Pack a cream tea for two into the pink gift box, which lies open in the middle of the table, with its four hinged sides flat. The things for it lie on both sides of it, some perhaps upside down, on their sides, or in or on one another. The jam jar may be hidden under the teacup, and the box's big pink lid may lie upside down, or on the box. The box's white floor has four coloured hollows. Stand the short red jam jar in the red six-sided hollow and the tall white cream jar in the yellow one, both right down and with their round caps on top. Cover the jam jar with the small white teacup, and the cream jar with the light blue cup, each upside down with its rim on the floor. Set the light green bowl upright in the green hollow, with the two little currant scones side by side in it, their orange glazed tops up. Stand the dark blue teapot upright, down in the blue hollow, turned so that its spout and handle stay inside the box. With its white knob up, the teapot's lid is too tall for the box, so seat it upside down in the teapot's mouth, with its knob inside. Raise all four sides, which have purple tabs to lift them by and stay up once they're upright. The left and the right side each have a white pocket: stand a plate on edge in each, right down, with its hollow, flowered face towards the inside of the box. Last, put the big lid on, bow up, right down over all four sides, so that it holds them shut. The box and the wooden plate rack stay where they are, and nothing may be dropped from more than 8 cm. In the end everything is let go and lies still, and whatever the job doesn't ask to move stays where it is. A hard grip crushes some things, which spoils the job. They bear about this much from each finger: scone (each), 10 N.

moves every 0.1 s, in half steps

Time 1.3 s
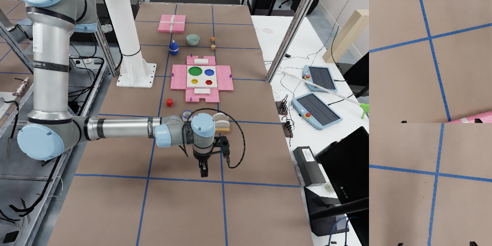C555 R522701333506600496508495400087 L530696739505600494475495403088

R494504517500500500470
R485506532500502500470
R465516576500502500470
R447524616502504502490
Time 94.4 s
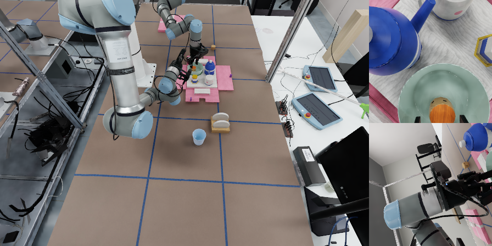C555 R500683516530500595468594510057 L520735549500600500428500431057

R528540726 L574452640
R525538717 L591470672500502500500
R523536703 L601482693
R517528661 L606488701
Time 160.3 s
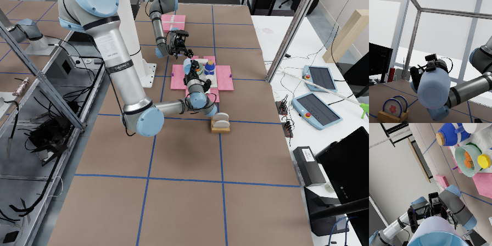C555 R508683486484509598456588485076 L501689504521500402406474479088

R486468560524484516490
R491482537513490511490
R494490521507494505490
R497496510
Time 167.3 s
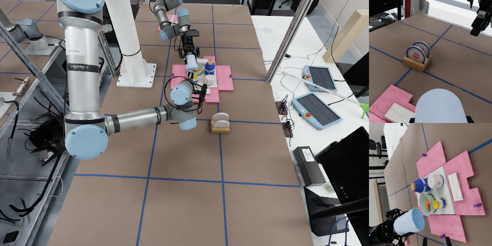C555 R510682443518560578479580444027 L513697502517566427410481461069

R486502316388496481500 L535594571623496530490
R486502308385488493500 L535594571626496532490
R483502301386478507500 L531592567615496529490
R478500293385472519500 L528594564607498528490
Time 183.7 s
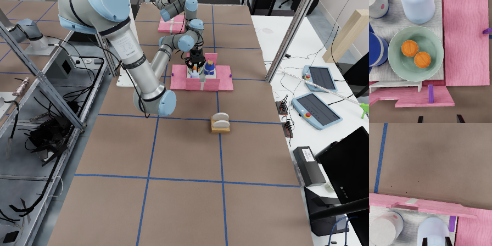C555 R521714506503600497401502484027 L511713571500600501400500502049

R677516561485392487500 L439506723
R687524566485386487500 L436510731
R693528568485382485500 L434512735
R696530570485382485500 L434514735
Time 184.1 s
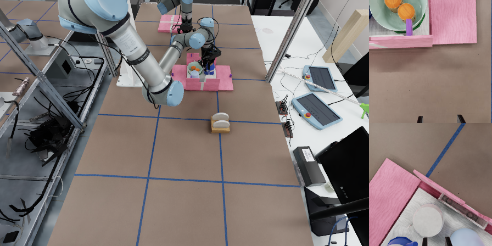C555 R543717514511599494419505441027 L504714599499600501400499502049

R698530569485380485500 L432514736
R696530570485382485500 L432514736
R693530568485382485500 L432514736
R675528562485394487500 L432514738500502500500
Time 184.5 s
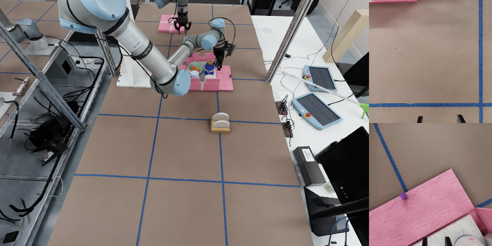C555 R567721522519598495458504409027 L496717627499600501400499503049

R656524555487404487500 L432514738
R621518543489426491500 L432514738
R592512533493444493500 L432514738
R560508520495464494500 L433516740
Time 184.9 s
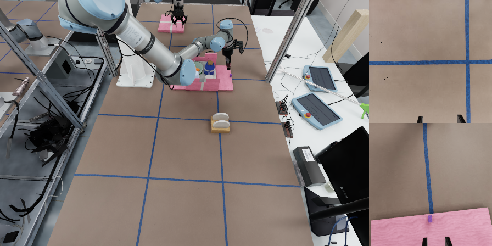C555 R582724527524597498490500400027 L488719655500600500400500503049

R535504513498478496500 L431516742498502500500
R519502508500488498500 L431516742
R511500505 L431516742
R506498503 L431516742
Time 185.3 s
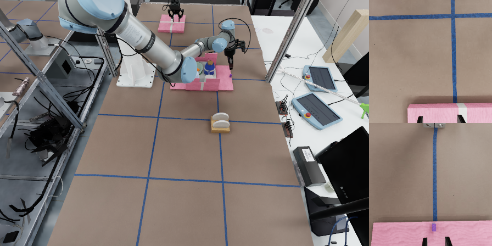C555 R585724528525597499497500400027 L481721684500600500400500504049

R502498502 L431516742
L435516721
L439514703
L451512659
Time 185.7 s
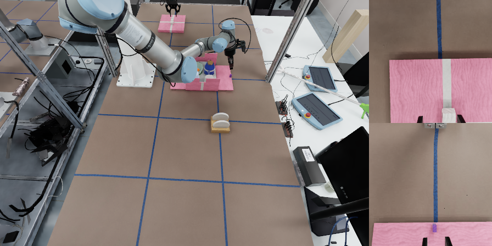C555 R586724529525597500498500400027 L473723710500600499400500504049

L462508622
L473506579
L483504548
L491502527
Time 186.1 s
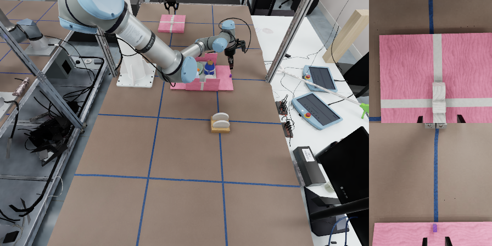C555 R586724529526597500498500400027 L470723722500600499400500504049

L493502515
L497502508
L496500504
hold
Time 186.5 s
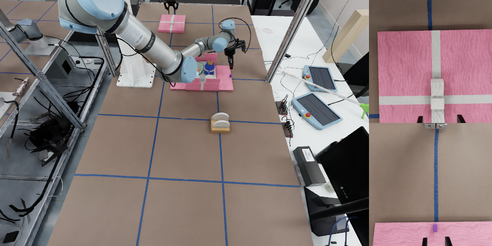C555 R586724529526597500498500400027 L469724723500600499400500504049

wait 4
R504510502
R506518501
R514542501
R518560504
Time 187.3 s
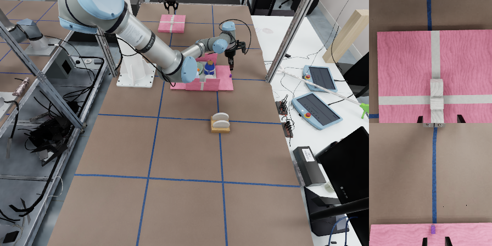C555 R587727528525597499498500400027 L469723723500600499400500504049

R521574506
R521582506498500500500
R521580506
R519574506
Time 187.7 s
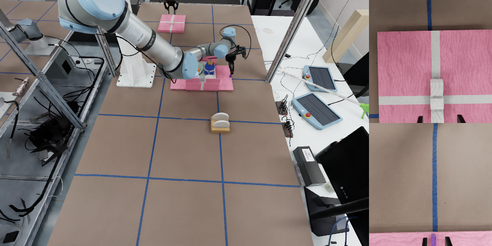C555 R589736528525597499497499400027 L469723723500600500400500504049

R515560507
R511546505
R507530505
R503518506
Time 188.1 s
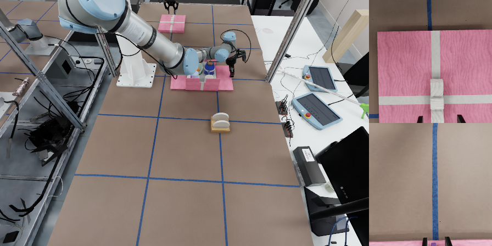C555 R591742528525597498497499400027 L469723723500600500400500504049

R501508506
R499502508
R499500508502498500473
R499498508502498500473
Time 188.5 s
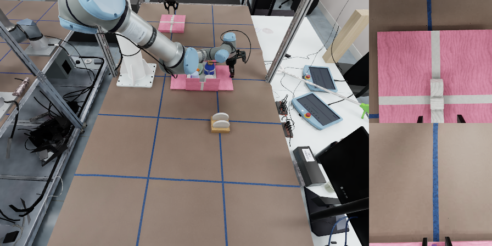C555 R591743528525597498497499400027 L469723723500600500400500504049

R499498506502498500473
hold
R498500502500500500483
R498500500500500500491
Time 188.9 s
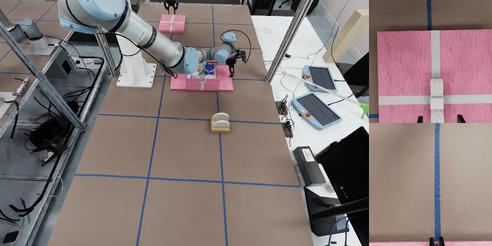C555 R591743528525597499498500400009 L469723723500600500400500504049

R498500500500500500491
R498500500500500500491
hold
hold
R502502496
R502502496
R502502496
R502502496
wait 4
R498494498
R496488498500500498491
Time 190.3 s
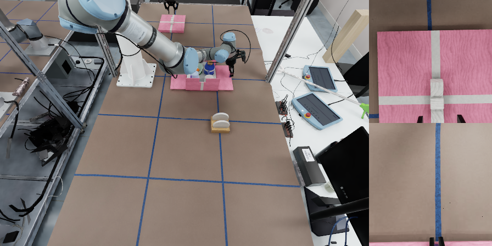C555 R591743529525597499498500400009 L469723723500600500400500504049

R490472497499500494491
R486456497499500492491
R476444498499500490491
R468436499499500488491
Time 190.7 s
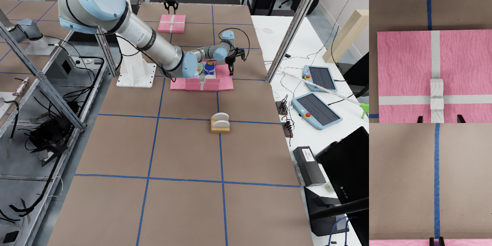C555 R589739528528596499498499400009 L469723723500600500400500504049

R460434500499500486491
R454434500499500486491
R446436501499500486491
R442440500501500486491
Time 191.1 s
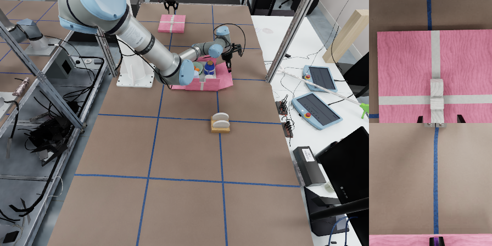C555 R584731529534594498498499400009 L469723723500600500400500504049

R436446500501500486491
R432450501501500486491
R428458501501500486491
R424464501501500486491
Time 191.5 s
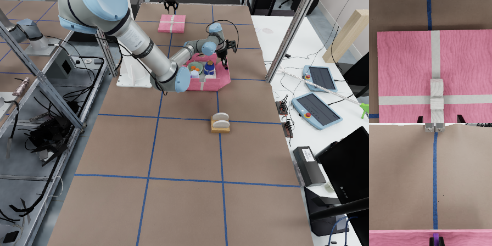C555 R576725529539592499498499400009 L469723723500600500400500504049

R422472501499500486491
R420478502499500486491
R420486502499500486491
R418494502501500486491
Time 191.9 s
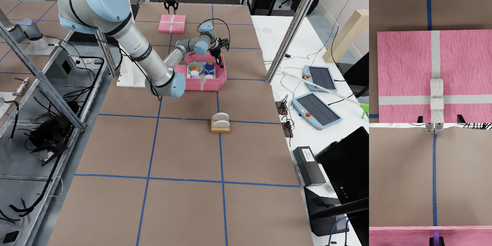C555 R567722529545590498498499400009 L469723723500600500400500504049

R426500501501500488491
R432504501501500488491
R446506501499500492491
R460504500499500494491
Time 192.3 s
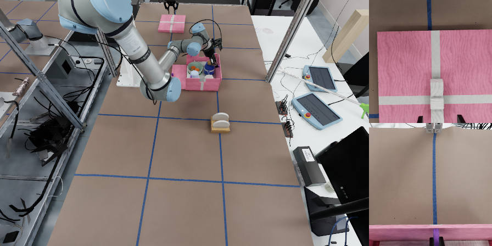C555 R559723529549587498498499400009 L469723723500600500400500504049

R474504500
R484502500
R492500501
R496498500
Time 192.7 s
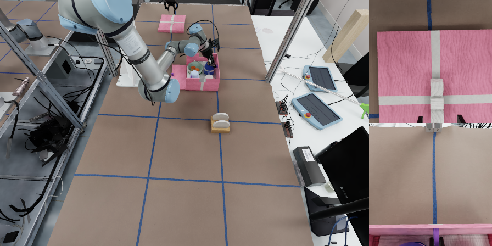C555 R557723529550587498498499400009 L469723723500600500400500504049

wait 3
R496498500
R494500501
R494500501
R494500501
R494500503
R496500502
R496500502
R496500502
R496500502
R496500502
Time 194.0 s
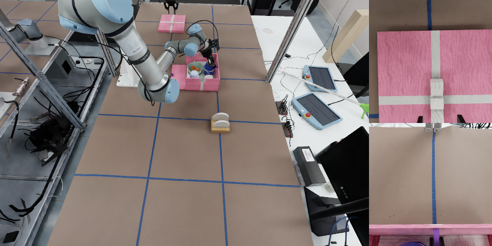C555 R556723529550587498498499400009 L469723723500600500400500504049

R496500502500500500514
R496500502500500500510
R496500502500500500510
R496500502500500500510
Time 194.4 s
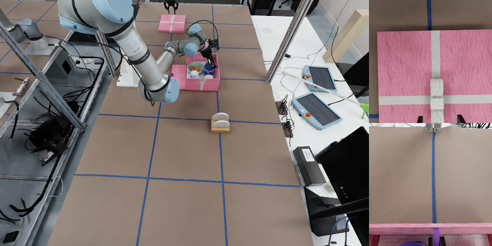C555 R556723529550587498498499400016 L469723723500600500400500504049

R498498502502500500506
hold
hold
R500496502
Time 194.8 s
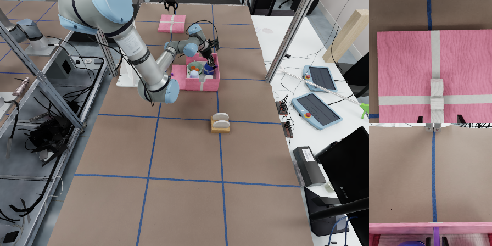C555 R556723529550587498498499400019 L469723723500600500400500504049

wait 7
R490482499
R480466500
R448446501499500506508
R420434502499500512508
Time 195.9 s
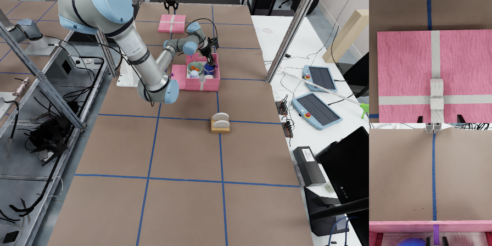C555 R554719529550587498498499400019 L469723723500600500400500504049

R372456504501500530508
R334482504500500544508
R304506505502500558500
R283522505500500566500
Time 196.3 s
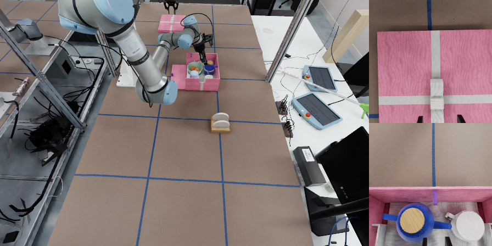C555 R536716530535594499498499400027 L469723723500600500400500504049

R274530506501502570500
R270534506501502572500
R272534506501502572500
R274534506503500572500
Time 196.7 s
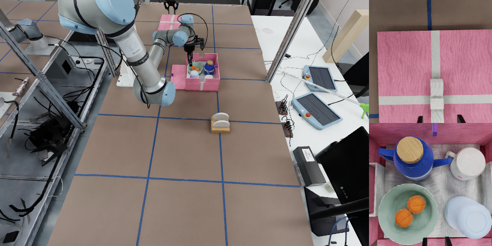C555 R509720530506600499498499400027 L469723723500600500400500504049

R294530506502500566500
R316526506502500558500
R356518504500500546500
R390514503501500534500
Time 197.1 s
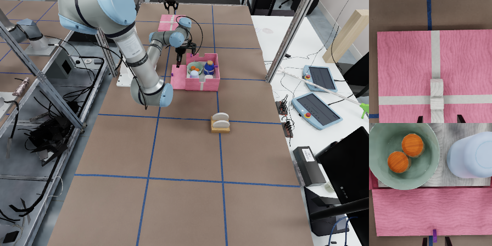C555 R487723531482598500498499400027 L469723723500600500400500504049

R428508503500500522500
R456506502501500514500
R476504502501500508500
R486502501
